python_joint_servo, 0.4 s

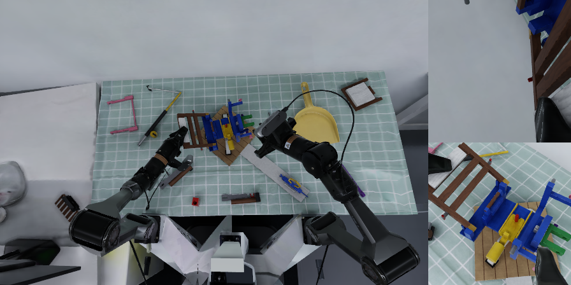R joints 29 64 -61 17 41 -22, 275 -96 307, 55 53 -64, 70 -71 1, 22. L joints -16 80 -18 18 -39 99, 324 161 166, 83 -45 -33, -10 46 -88, 15. Camera 0 -11 1062, 30 6 -95, 1 -100 -6
right.servo_j([0.512, 1.119, -1.061, 0.289, 0.715, -0.389])
right.gripper.move(0.022)
left.servo_j([-0.274, 1.388, -0.321, 0.308, -0.685, 1.734])
left.gripper.move(0.015)

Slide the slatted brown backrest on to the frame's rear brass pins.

right.gripper.move(0.023)
left.servo_j([-0.191, 1.513, -0.248, 0.372, -0.966, 1.677])
left.gripper.move(0.000)
